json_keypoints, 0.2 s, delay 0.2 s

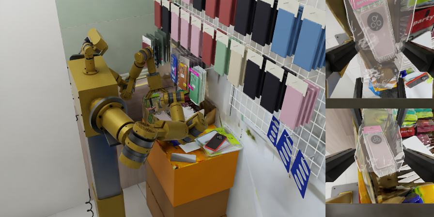R 382 210 146, 21 68 -71, 98 -16 14, 90. L 396 289 135, 13 -13 -98, 98 -15 15, 83. Camera -265 -1390 1348, 31 76 -56, 93 -38 0
{"right": {"points": [356.4, 128.5, 230.3, 328.2, 218.3, 137.8, 435.5, 200.9, 153.4]}, "left": {"points": [380.6, 304.6, 253.3, 446.2, 281.6, 142.8, 345.9, 297.2, 127.7]}}

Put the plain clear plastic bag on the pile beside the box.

{"right": {"points": [356.9, 132.0, 227.6, 328.1, 222.0, 135.1, 436.4, 204.2, 150.5]}, "left": {"points": [380.5, 304.6, 253.1, 442.8, 282.1, 142.2, 349.1, 296.6, 128.0]}}
